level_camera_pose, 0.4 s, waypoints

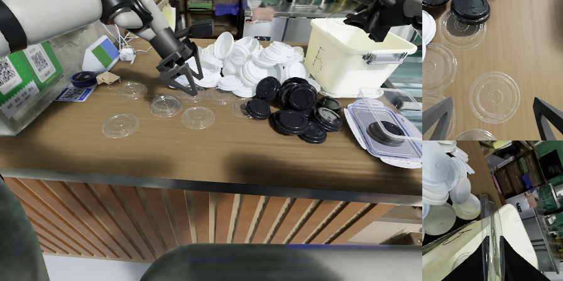R 358 164 599, -36 37 86, 38 -78 50, 10. L -35 269 460, 57 81 -12, -13 -6 -99, 82. Base. Camera 373, 0 72 70, 100 -1 0
R590541400464537586538422550010 L491567365557581488487494401082 B500500500

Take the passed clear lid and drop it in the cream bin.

R603541407479546586554432550008 L486577363552585490490495401083
